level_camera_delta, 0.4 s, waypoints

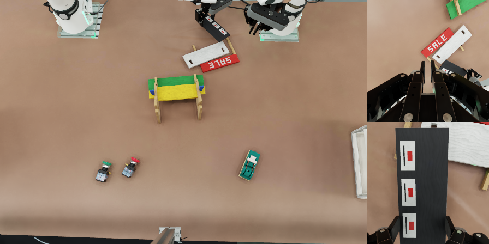R 115 979 885, 1 100 -6, -80 -3 -60, 71. L 252 721 609, -14 99 5, -92 -15 37, 13. Camera 1033, 0 94 34, 100 0 0

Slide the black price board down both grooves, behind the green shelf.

R448385429509524450460 L371457517512473547531
